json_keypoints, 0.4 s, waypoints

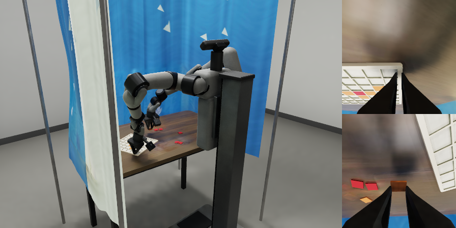R 457 82 46, 20 -2 -98, 16 99 1, 24. L 276 313 17, 24 9 -97, -35 94 0, 7. Camera -852 983 719, 72 -60 -34, -64 -77 0
{"right": {"points": [433.2, 85.1, 164.1, 453.4, 60.5, 46.3, 460.3, 104.0, 46.6]}, "left": {"points": [247.0, 302.7, 133.1, 271.1, 325.9, 17.1, 280.6, 300.5, 17.2]}}

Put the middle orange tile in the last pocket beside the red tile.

{"right": {"points": [367.4, 196.3, 164.6, 395.7, 183.2, 47.2, 386.7, 220.0, 47.0]}, "left": {"points": [247.0, 302.8, 133.2, 271.9, 323.7, 17.1, 279.7, 302.9, 17.2]}}
